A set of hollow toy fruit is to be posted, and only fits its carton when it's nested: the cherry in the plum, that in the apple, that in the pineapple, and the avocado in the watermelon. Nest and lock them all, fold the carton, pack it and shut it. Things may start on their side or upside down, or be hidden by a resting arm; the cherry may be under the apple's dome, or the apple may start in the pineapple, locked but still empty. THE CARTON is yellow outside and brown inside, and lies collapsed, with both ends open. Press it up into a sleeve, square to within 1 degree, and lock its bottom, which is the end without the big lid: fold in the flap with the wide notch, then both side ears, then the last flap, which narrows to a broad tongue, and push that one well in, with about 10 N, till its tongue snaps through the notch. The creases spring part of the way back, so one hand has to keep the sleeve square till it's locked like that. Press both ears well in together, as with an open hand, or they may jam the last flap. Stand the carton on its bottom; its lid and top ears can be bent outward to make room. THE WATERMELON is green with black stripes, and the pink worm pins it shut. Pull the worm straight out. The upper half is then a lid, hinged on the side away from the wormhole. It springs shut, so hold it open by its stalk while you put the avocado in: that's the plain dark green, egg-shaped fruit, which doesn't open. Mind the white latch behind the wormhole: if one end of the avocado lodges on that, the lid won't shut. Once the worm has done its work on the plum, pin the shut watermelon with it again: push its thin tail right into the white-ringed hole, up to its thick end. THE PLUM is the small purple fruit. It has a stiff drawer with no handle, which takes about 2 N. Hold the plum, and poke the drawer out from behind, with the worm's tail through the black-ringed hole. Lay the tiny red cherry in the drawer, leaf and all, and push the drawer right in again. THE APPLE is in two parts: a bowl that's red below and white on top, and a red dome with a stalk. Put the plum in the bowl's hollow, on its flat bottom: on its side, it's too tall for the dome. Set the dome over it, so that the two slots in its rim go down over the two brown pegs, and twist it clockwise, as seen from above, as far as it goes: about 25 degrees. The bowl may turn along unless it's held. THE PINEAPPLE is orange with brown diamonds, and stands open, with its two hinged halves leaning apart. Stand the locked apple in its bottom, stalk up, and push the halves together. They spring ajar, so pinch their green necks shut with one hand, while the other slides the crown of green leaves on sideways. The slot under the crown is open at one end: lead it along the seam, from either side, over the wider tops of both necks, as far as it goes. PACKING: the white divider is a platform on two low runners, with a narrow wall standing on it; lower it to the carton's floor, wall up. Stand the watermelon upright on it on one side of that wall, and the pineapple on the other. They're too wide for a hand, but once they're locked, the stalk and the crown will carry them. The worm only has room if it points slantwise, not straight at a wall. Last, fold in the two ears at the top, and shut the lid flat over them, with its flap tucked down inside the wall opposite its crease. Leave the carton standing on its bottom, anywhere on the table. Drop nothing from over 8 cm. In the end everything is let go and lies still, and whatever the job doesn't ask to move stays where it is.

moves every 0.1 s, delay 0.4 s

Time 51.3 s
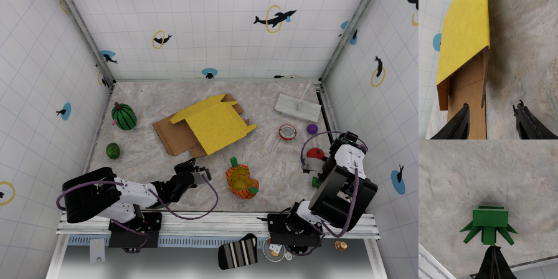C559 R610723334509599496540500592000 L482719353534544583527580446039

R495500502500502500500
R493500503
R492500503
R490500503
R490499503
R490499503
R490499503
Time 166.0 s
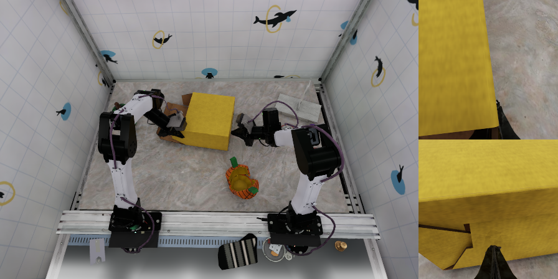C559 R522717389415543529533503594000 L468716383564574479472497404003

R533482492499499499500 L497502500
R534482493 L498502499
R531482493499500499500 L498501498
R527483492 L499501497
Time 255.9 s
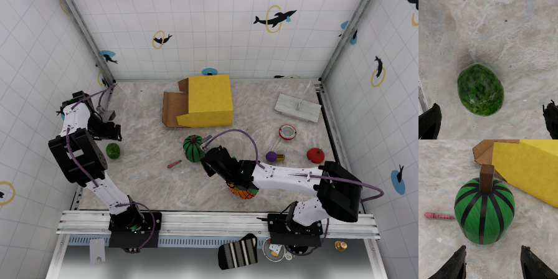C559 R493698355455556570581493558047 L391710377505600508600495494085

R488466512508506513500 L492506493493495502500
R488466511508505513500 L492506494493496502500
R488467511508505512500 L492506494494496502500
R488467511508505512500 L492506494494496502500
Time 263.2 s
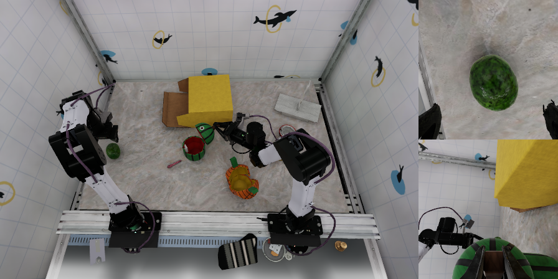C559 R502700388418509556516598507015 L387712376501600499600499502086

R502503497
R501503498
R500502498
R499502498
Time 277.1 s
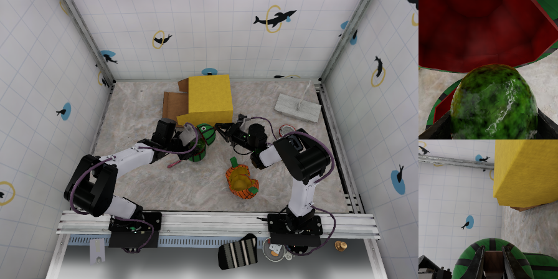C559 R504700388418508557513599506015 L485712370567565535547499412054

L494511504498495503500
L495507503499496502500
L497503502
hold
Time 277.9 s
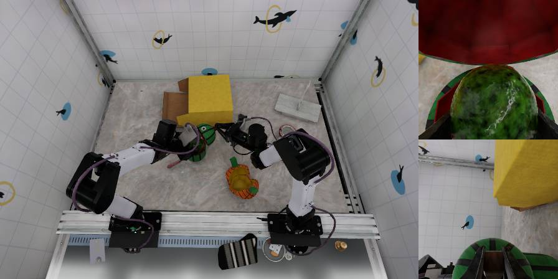C559 R504700388418508557513599506015 L483715371564568537551499414054

L501500499500501500508
L501501497
L501501497
L500501498
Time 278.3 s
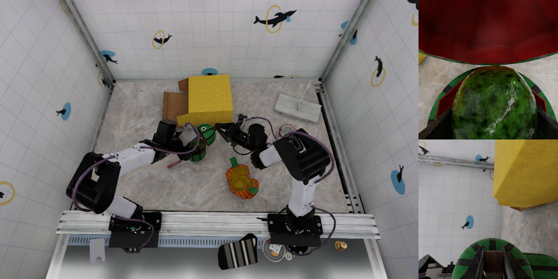C559 R504700388418508557513599506015 L483715371564568537551499414061

L499504494497501501500
L498507491495501502500
L497500490495501502500
L495492489495501502500
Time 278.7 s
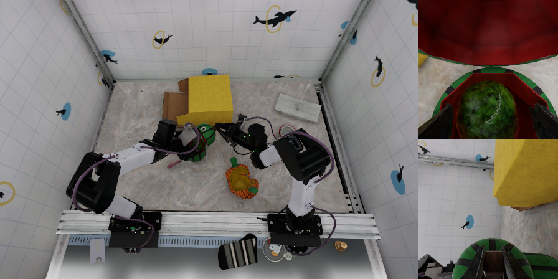C559 R504700388418508557513599506015 L483715371564567538551499414065

L493485488495502502500
L493477487495502502500
L492473486496503501500
L491469485498505500500
L484466483499505499500
L478464482501504498500
L474463480501504498500
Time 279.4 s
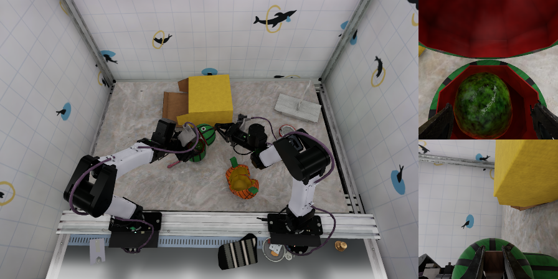C559 R504700387418508556513599506015 L482713369562571534551497414065

L473464478501504498500
L474462484503502497500
L475460491506500497500
L485468495506501497500
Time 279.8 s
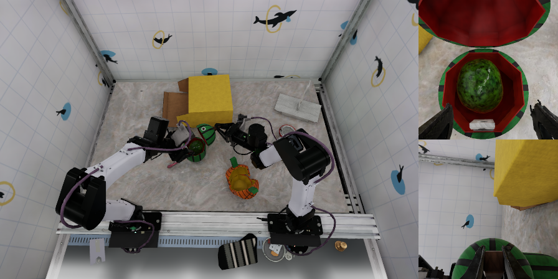C559 R504700387418508556513599506015 L476707365562572532550495414065

L494476496504502498500
L501484495503503498500
L502486497502503498500
L502485498503503498500
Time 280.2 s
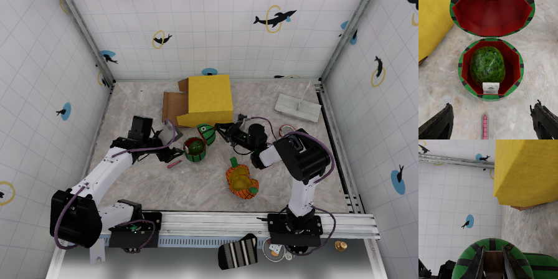C559 R504700387418508556513599506015 L466698362562570536553497415065

L502485499503502498500
L501486500504502498500
L500489500503501499500
L500495500
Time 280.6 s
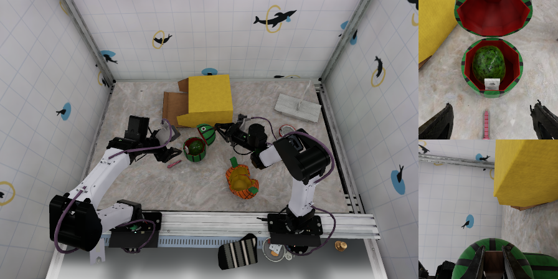C559 R504700387418508556513599506015 L466697361562570535552497415065

hold
hold
hold
L491512496501500498495
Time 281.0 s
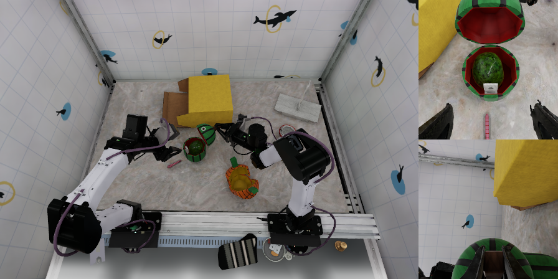C559 R504700387418508556513599506015 L466693361564568536550498414065

L482522491502500496495
L475534486503500495494
L482530487502502496500
L485528489504503495490
L484527490506504494490
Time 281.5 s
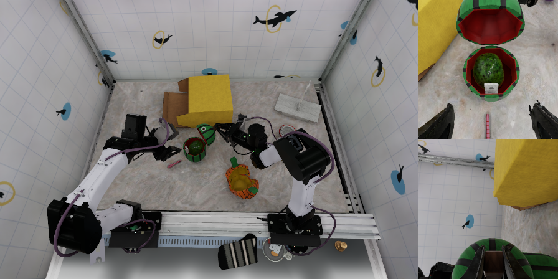C559 R504700387418508556513599506015 L466693361564567536550499414064

L479535486506503494494
L486527488506504495500
L487526488507505495495
L485529487507506494495
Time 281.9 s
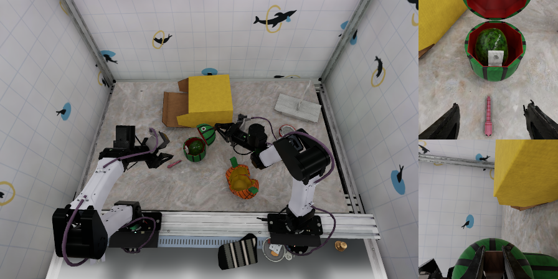C559 R504700387418508556513599506015 L456702357566564539553496415052

L480537483505504493493
L489529484503505495500
R496496497504500493490 L491527483505506495492
R492492495508500487490 L489528482506506494494
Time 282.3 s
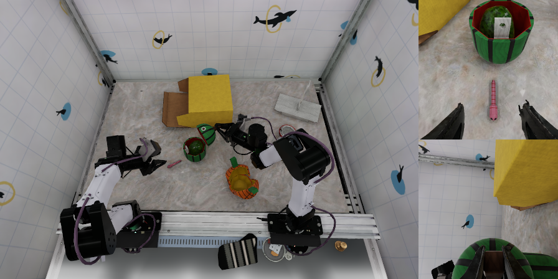C559 R504700387418508556513599506015 L449710355569559543554498416046

R492491495508500487490 L491526482503504494500
R488489493511499484490 L502517483503505496500
R487489492512498481490 L511505486503506497500
R484487490515498477490 L512504486499504495500
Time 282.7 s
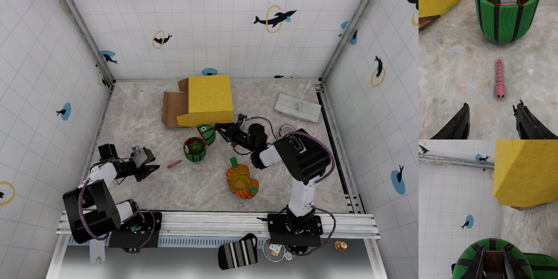C559 R504700387418509557515599506015 L441719353571555544554499416037

R483489489515498475490 L512505486496503495500
R483490489516499475490 L512506486495502494500
R484492490516499475490 L511506487494501495500
R483493489516499475490 L507504490495500496500
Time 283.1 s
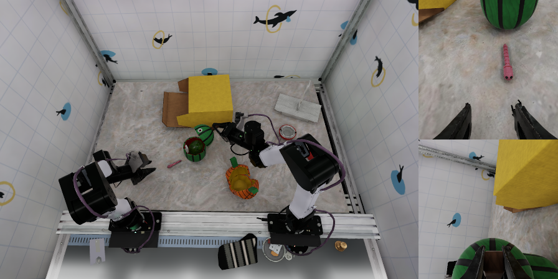C559 R501697386421517559531594514015 L437723352572552546552504415036

R483495490516499474490 L504501495497500497500
R483496489515499474490 L502500498
R483497489515499475490
R484499489515499475490
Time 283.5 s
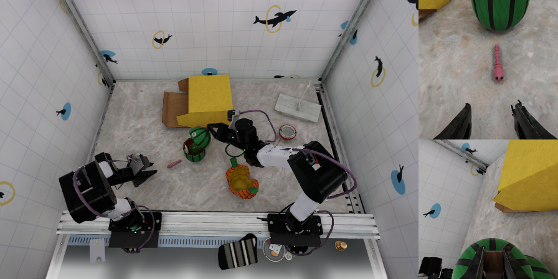C559 R496694383425527561552581527015 L439724349574550544550502414036

R484500489515499475490
R485502490515500476490
R486503492514500476490
R489504495514501476490
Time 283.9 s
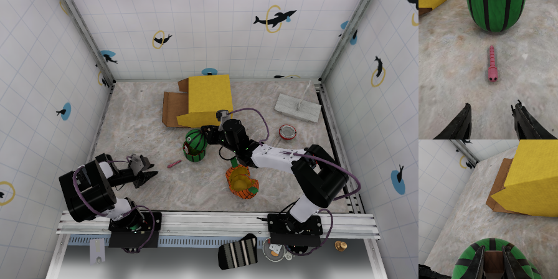C559 R490693380433536565569561539015 L440724348575550543550499414036

R492505497514502476490
R493505497514502478490
R493504498513502480490
R495502500509502486490
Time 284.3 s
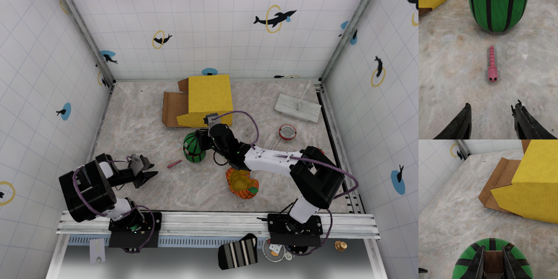C559 R485694376441542569581536547015 L440724348575550543550499414036

R495500500507502490490
R495499500505501493490
R493499499505501495490
R493499499505500495490
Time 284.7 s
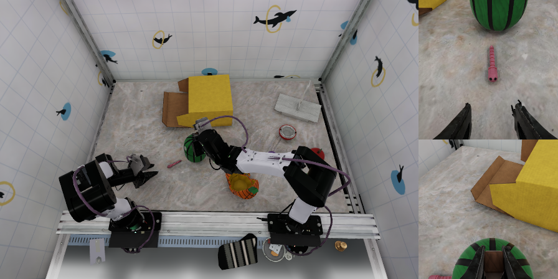C559 R482696374450545574585512550015 L440724348575550543550499414036

R493499499504500495490
R495499501503501497490
R496499502502501498490
R498499502
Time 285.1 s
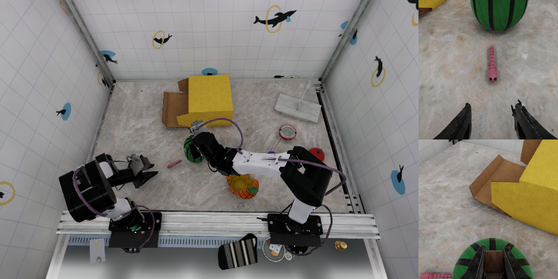C559 R480697373453545576586504551015 L440724348575550543550499414036

R498499502
R498498503
R498498503
R498499502
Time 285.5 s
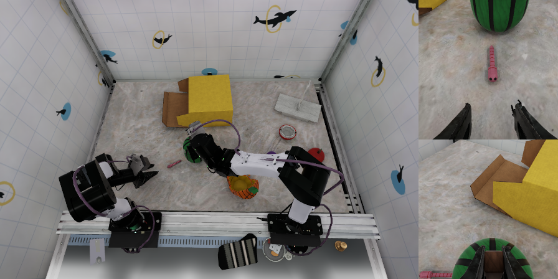C559 R479697372453545576585500552015 L440724348575550543550499414036

R499499502
R500499503
R500499503
R500499503
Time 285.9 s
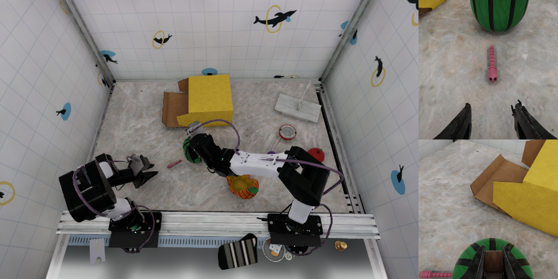C559 R479697372454546576585500552015 L440724348575550543550499414036

R499499502
R499499501
R499499501
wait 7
L500502508501498501500
L501504515502496502500
L505506517502496502500
L506506517502496502500
L505505518503496502500
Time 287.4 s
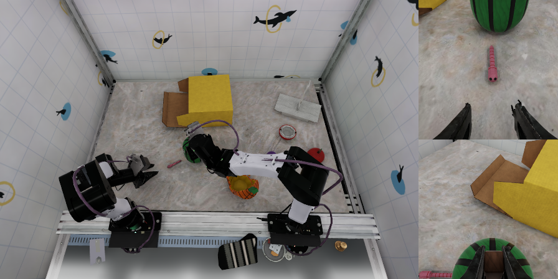C559 R479697372454545576585498552015 L440724348575550543550499414036

L504505519504495503500
L504505518504495503500
L504506518503495503500
L504506520503495504500
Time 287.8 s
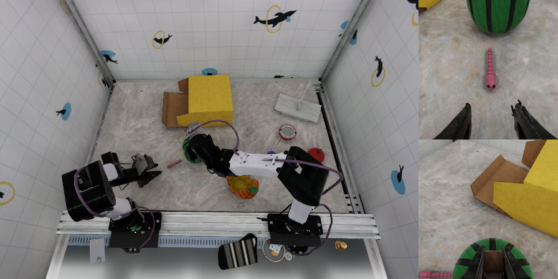C559 R479697372454545576585498552015 L443726350576549543550498413036

L503506520503495504500
L500504518504495504500
L498503514503495503500
L498503511502496503500
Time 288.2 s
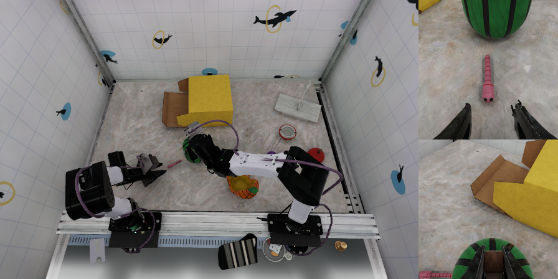C559 R479697372454545576585498552015 L448728352577548543550498413036

L500504508501497503500
L501505506500498503500
L501506505500498503500
L500505505501498503500
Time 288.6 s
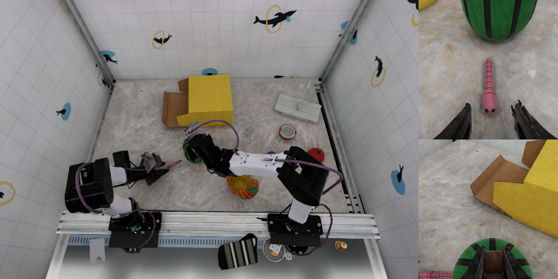C559 R479697372454545576585498552015 L450730353576548543550498414036

L498504506501498503500
L496502508502497504500
L495501509503497504500
L495500509503497504500
